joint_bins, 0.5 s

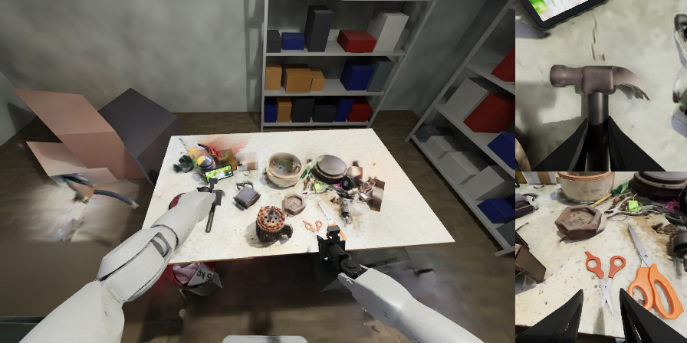R joints 1 -43 43 91 -47 -2 -24, 509 -233 86, 83 12 -54, 15 -99 1, 42. L joints 40 22 -58 -33 60 29 -5, 733 282 18, 46 -2 -89, -5 -100 -1, 20. Torso joints -30. Base. Camera 156 61 925, 65 0 -76, 1 -100 1

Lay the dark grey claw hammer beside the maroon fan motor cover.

128 128 128 128 128 128 128 122 128 128 129 128 127 128 129 0 128 128 128 128
